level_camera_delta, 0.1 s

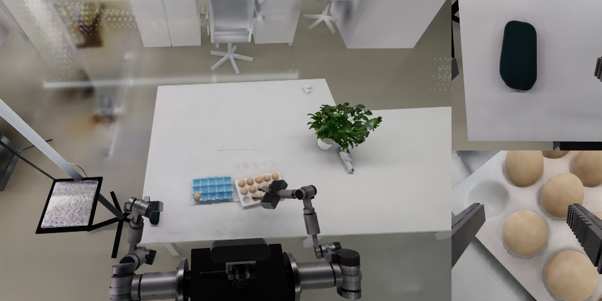R 179 1309 575, -55 76 34, 54 1 84, 55. L -382 1250 462, -2 96 28, 100 1 5, 92. Camera 1393, 0 83 55, 100 0 0

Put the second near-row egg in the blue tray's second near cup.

R500505500501501500499 L502500501500500500500
